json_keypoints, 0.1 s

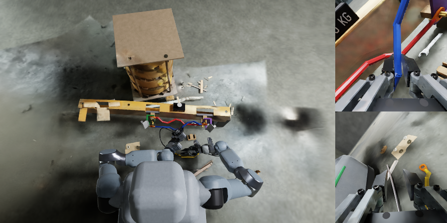R 249 -151 177, -6 96 -29, 74 -16 -66, 28. L 415 -152 281, 79 -42 -45, -61 -65 -46, 12. Camera 57 -22 1546, 36 -2 -93, -2 -100 1
{"right": {"points": [256.0, -266.1, 211.5, 231.5, -147.8, 192.2, 266.6, -155.1, 161.0]}, "left": {"points": [320.6, -101.6, 335.6, 405.0, -162.4, 273.7, 424.8, -141.3, 288.6]}}

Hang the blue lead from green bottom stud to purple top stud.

{"right": {"points": [255.9, -266.5, 211.6, 231.7, -148.2, 192.1, 266.7, -155.7, 161.1]}, "left": {"points": [323.2, -104.8, 335.4, 411.6, -161.9, 276.8, 423.7, -148.9, 285.9]}}
